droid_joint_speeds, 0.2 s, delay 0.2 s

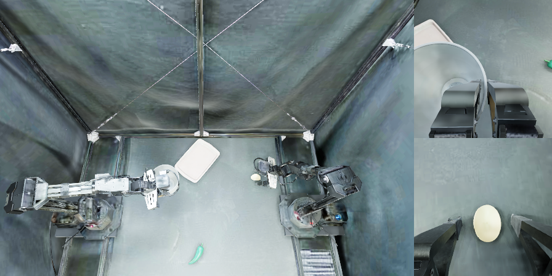R joints -72 -2 65 -102 -37 44, 188 -280 18, 5 63 -77, 100 -8 0, 63. L joints 11 -26 41 2 38 -2, 65 143 191, 11 -59 -80, -98 -19 0, 5. Camera -227 -5 1251, 46 -2 -89, -1 -100 2

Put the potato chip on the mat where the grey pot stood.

[0.00, 0.00, 0.00, 0.00, 0.00, 0.00, 0.00, 0.00, 0.00, 0.00, 0.00, 0.00, 0.00, 1.00]
